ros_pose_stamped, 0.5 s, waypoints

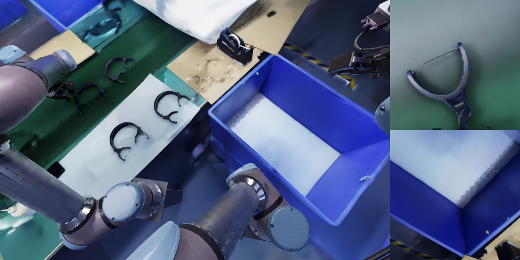R 376 -320 434, 48 -1 -88, 3 100 0, 87. L 437 769 44, -1 0 -100, -58 82 0, 41. Camera 63 -19 798, 33 12 -94, 14 -99 -8
right_pose: {position: {x: 0.3758, y: -0.3197, z: 0.4337}, orientation: {x: 0.012, y: 0.969, z: -0.002, w: 0.246}}
right_gripper: {position: 0.0872}
left_pose: {position: {x: 0.4373, y: 0.7693, z: 0.0442}, orientation: {x: 0.302, y: -0.953, z: 0.001, w: 0.004}}
left_gripper: {position: 0.0413}

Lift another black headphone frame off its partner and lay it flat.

left_pose: {position: {x: 0.4375, y: 0.7683, z: 0.0990}, orientation: {x: 0.302, y: -0.953, z: 0.000, w: 0.001}}
